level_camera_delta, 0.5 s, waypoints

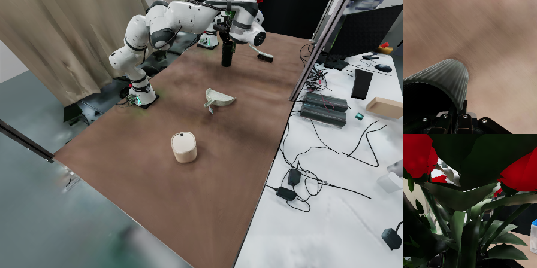R 220 361 1212, -18 0 98, 98 0 18, 32. L 186 642 1492, 0 100 2, -67 -1 74, 8. Camera 830, -2 79 61, 100 3 0

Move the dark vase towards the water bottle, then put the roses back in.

R500500500500500500469 L502510493498503500492
